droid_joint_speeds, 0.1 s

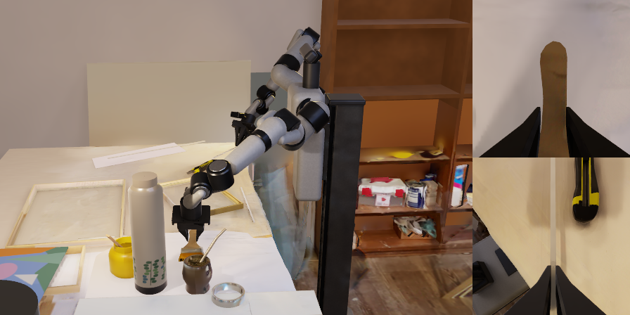R joints -38 125 -75 -141 39 -12 -25, 290 -246 72, 39 56 -73, 83 -56 0, 4. L joints 39 130 14 -63 59 -47 -79, 414 562 70, 2 -29 -96, -100 -4 -1, 22. Torso joints 635. Base. Camera 283 1939 810, 1 -94 -34, -100 -1 0

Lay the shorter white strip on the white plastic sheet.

[0.00, -0.04, 0.04, 0.01, 0.20, 0.08, -0.03, 1.00, -0.39, 0.00, -0.49, -0.56, -0.29, 0.17, 0.28, 0.95, 0.000, 0.000, 0.000, 0.00]
